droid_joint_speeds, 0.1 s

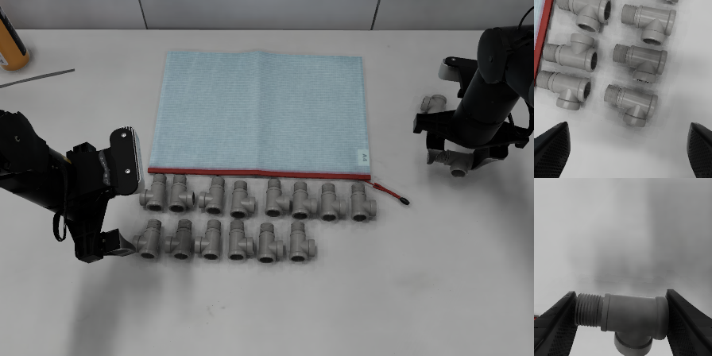R joints 7 124 -91 -2 65 15, 414 -267 53, -2 0 -100, -16 -99 0, 55. L joints -11 93 -53 -23 47 81, 291 186 94, 8 -31 -95, -98 -22 -1, 79. Camera 38 -5 703, 46 1 -89, 2 -100 0

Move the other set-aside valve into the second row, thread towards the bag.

[0.60, -0.38, 0.69, 0.17, -0.34, 2.36, 0.86, 0.12, -0.43, 0.16, 0.82, -0.07, -1.81, 0.19]
